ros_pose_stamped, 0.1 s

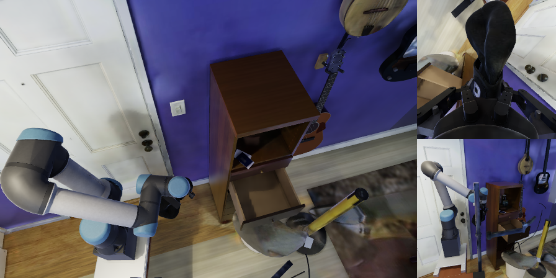R 333 199 128, -5 35 -94, -78 57 25, 55. Camera 446 -258 1325, 1 51 -86, 100 -1 0
pose: {position: {x: 0.3329, y: 0.1989, z: 0.1281}, orientation: {x: -0.429, y: 0.885, z: 0.171, w: 0.056}}
gripper: {position: 0.0550}

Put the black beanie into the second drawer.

pose: {position: {x: 0.3511, y: 0.1979, z: 0.1330}, orientation: {x: -0.421, y: 0.889, z: 0.170, w: 0.058}}
gripper: {position: 0.0161}
